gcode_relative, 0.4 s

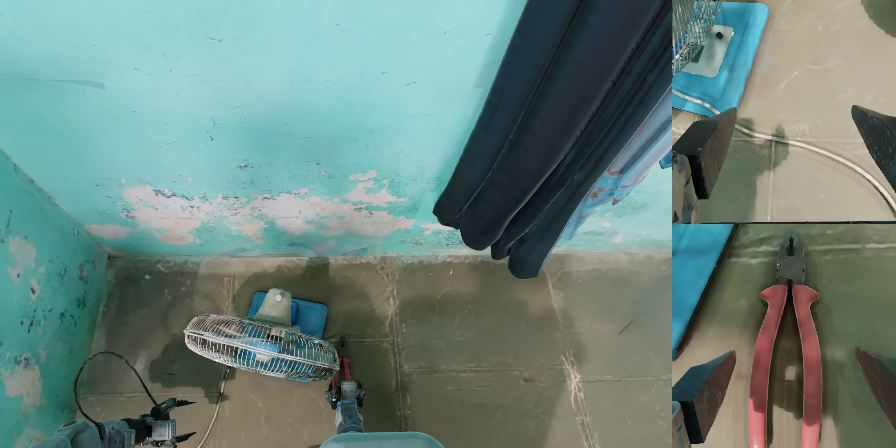R 313 -7 48, 69 2 -72, 3 -100 0, 77. L 200 402 236, 25 -63 -74, -96 -7 -26, 72. Camera 76 58 1525, 48 -3 -88, -2 -100 2

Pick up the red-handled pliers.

T1 G91 G1 X14.2 Y5.1 Z-16.0 A0.2 B0.0 C-3.1 S78.4
T2 G91 G1 X0.0 Y-0.1 Z-0.2 A0.0 B0.0 C0.0 S71.6
